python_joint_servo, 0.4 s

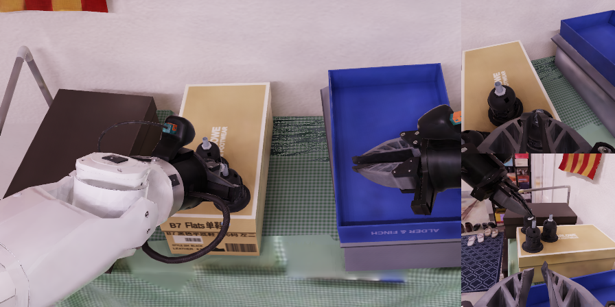R joints 7 -51 -15 -69 82 3 51, 552 -2 213, 17 93 -34, 98 -18 -1, 15. L joints -53 -44 63 -103 -130 16 11, 568 195 192, 70 -27 -66, -34 -94 3, 11. Camera -2 3 957, 61 18 -78, 11 -98 -14
right.servo_j([0.114, -0.889, -0.261, -1.205, 1.438, 0.056, 0.882])
right.gripper.move(0.015)
left.servo_j([-0.920, -0.769, 1.092, -1.804, -2.270, 0.284, 0.190])
left.gripper.move(0.011)

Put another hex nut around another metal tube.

left.servo_j([-0.891, -0.789, 1.082, -1.780, -2.272, 0.274, 0.182])
left.gripper.move(0.000)
